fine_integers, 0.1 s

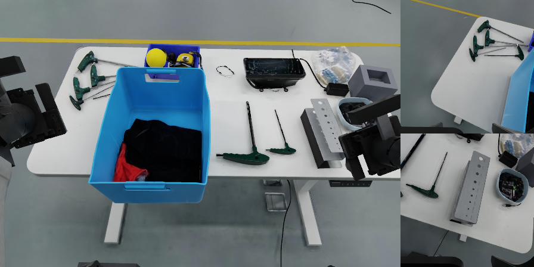R 271 -354 165, 63 -4 -78, 29 -92 28, 73. L 284 372 236, 70 30 -65, 40 -92 1, 72. Camera -26 38 685, 58 -1 -82, 2 -100 2
27141,-35375,16477,27504,5523,9608,7314,28446,37244,23641,-26511,-5535,-12335,7200

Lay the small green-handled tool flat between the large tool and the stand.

24716,-38916,19578,25584,146,10944,7362,28451,37228,23647,-26512,-5544,-12337,7362
